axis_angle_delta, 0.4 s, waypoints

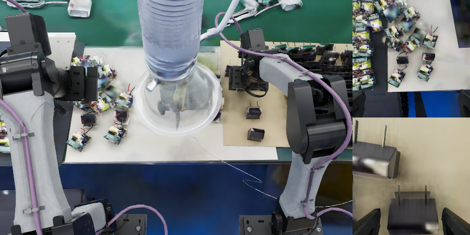R 430 -164 29, 32 -1 -95, -3 -100 0, 61. L 268 274 293, 45 0 -89, -1 -100 0, 90. Camera -86 44 909, 41 0 -91, 1 -100 0

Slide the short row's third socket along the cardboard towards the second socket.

right position: 0.2 -0.1 -0.4; rotation: 0.00 -0.94 -0.35 1.0; gripper: 6.2
left position: 0.0 0.0 0.0
